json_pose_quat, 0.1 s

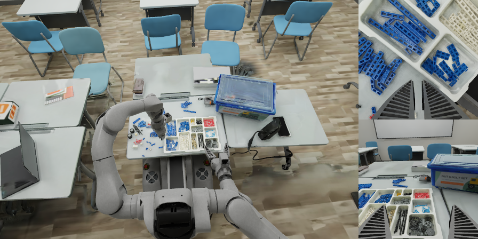R 362 -249 158, 93 2 -37, 2 -100 -3, 119. L 487 88 59, -1 0 -100, -78 -63 1, 15. Camera -129 -33 1271, 53 -1 -85, -5 -100 -3
{"right": {"position": [0.362, -0.249, 0.158], "rotation": [0.015, -0.827, 0.000, -0.562], "gripper": 0.119}, "left": {"position": [0.487, 0.088, 0.059], "rotation": [0.002, 0.903, -0.430, -0.006], "gripper": 0.015}}

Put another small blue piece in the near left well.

{"left": {"position": [0.498, 0.122, 0.062], "rotation": [0.002, 0.910, -0.414, -0.001], "gripper": 0.016}}
